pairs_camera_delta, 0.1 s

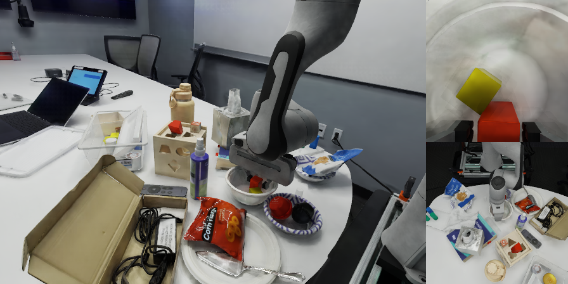R 136 120 718, -3 89 45, -77 -31 55, 43. Camera 459, 6 -89 -44

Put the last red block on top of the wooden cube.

position x=+0 y=+0 z=+0 grip=-6
